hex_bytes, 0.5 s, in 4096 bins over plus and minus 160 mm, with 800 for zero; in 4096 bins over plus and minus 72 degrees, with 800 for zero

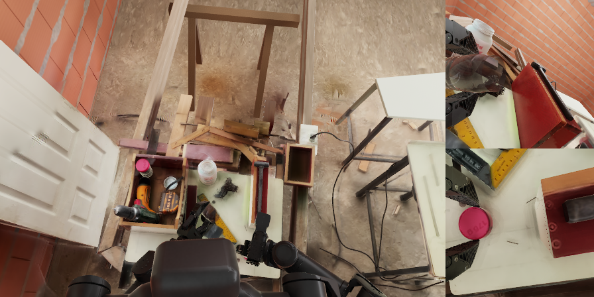R 128 1329 116, -1 100 1, 96 1 -28, 55. L -25 1255 284, 53 25 81, 42 75 -51, 49. Camera 1348, 2 92 39, 100 -2 0

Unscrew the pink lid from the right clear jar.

7FC80C85D7F67EC800424800800800800800800AF3
